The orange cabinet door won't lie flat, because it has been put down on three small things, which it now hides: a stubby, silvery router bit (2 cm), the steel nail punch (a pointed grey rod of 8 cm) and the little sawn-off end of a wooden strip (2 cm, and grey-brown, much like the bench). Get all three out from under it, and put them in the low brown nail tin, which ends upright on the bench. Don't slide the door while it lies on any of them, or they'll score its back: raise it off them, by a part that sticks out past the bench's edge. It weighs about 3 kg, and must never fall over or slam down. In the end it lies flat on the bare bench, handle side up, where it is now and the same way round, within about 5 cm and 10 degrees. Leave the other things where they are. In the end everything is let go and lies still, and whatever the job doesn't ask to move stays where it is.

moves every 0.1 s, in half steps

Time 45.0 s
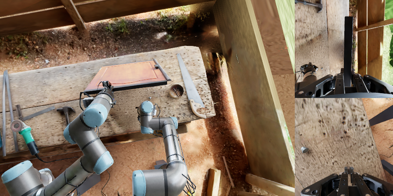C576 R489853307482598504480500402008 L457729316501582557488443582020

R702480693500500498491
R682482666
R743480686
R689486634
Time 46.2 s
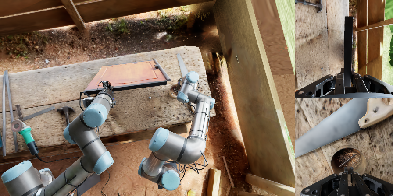C576 R557849350483599504480501402008 L457729316501582557488443582020

R536500507
R517502503
R508502500
hold
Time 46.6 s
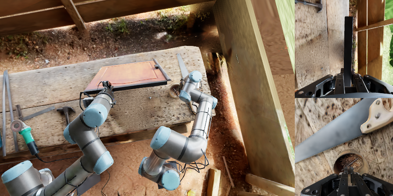C576 R562849351483599504480500402008 L457729316501582557488443582020

hold
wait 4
R498512498
R496524499
R498534500500498502491
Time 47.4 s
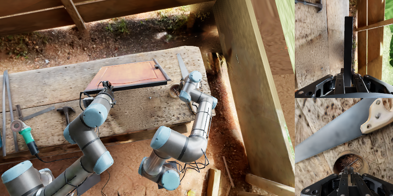C576 R562849351483599504480500402008 L457729316501582557488443582020

R498542500
R498546500
R498550500
R500546500
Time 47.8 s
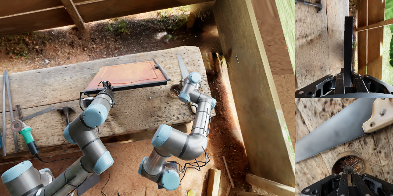C576 R561855351483598503481500402008 L457729316501582557488443582020

R500538500
R500532500
R500522500500500500514
R500514500500500500514
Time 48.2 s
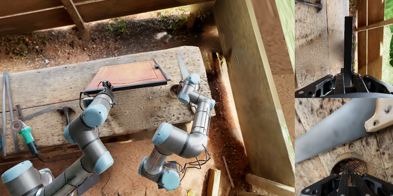C576 R561859351483598503481500402008 L457729316501582557488443582020

R500508500500500500514
R502504502500500500514
R502502502500500500512
R502502502
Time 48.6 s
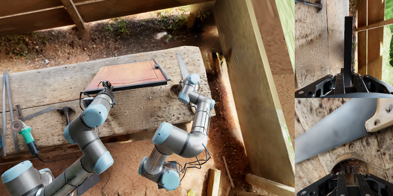C576 R561860351482598503481500402022 L457729316501582557488443582020

hold
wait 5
R498488498
R498476498
R498464498
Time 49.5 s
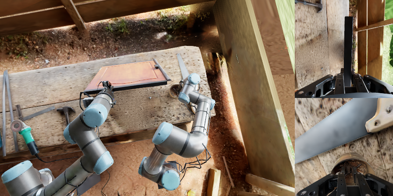C576 R561859351482598503481500402022 L457729316501582557488443582020

R500456500
R500452500500500500525
R500450500500500500525
R500448500500500500525
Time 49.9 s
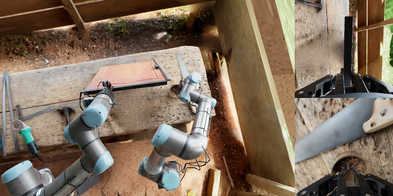C576 R561854351482598503481500402026 L457729316501582557488443582020

R500446500500500500525
R500458500500500500517
R498470500
R498482498
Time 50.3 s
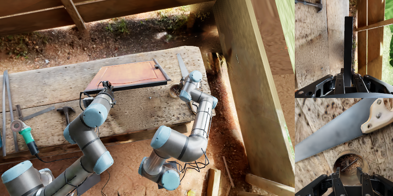C576 R561849351482598503481500402047 L457729316501582557488443582020

R498488498
R498492498
R498494500
hold
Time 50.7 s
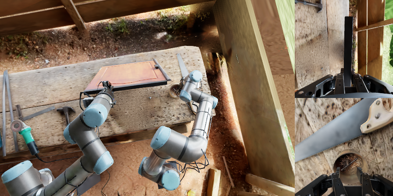C576 R561848351482598503481500402047 L457729316501582557488443582020

hold
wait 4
R496502499
R479504498500506500500
R456508495500514500500
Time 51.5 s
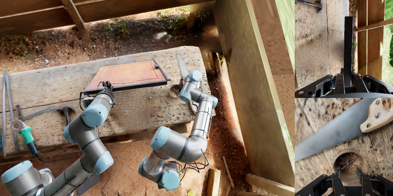C576 R560848351482598503480500402047 L457729316501582557488443582020

R427512491502524500500
R397514487502534500500
R374516481504542501500
R353518473504550501500
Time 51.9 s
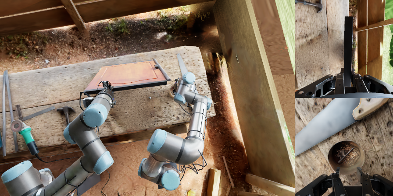C576 R549849350483598506468501405047 L457729316501582557488443582020

R339518464505554503500
R333518455505556505500
R332518447506556507500
R339516442506554509500
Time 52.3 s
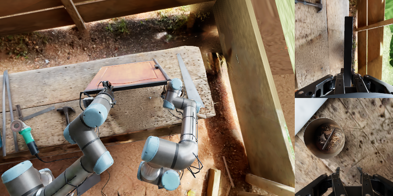C576 R530852346484598512447502415047 L457729316501582557488443582020

R352514439504552511500
R369512441504546511500
R393510449502538510500
R422508459502528508500
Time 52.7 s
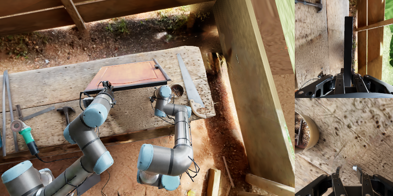C576 R514853339483597517431501427047 L457729316501582557488443582020

R449506472501518506500
R472504483501510504500
R486502491
R493502495
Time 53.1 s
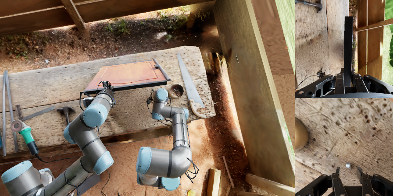C576 R509853336482597519427500431047 L457729316501582557488443582020

R495502497
hold
hold
hold
